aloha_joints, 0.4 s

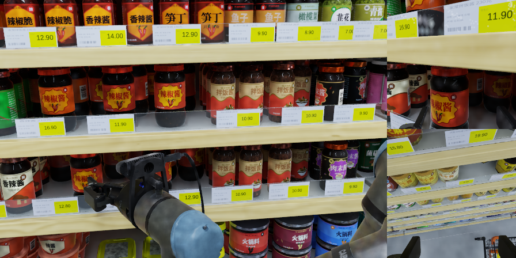R joints -73 -54 -112 -78 83 16, 371 -458 -124, 49 1 -87, -1 -100 -2, 88. L joints -8 -67 -144 31 45 0, 368 716 -88, 80 60 2, 60 -80 1, 76. Camera -376 527 236, 96 2 -29, 2 -100 -1
[-0.135, -1.173, -2.512, 0.535, 0.793, -0.003, 0.87, -1.271, -0.936, -1.949, -1.357, 1.456, 0.279, 1.00]

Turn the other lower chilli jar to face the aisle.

[-0.093, -0.879, -2.624, 0.357, 0.644, -0.001, 0.87, -1.271, -0.936, -1.949, -1.357, 1.456, 0.279, 1.00]
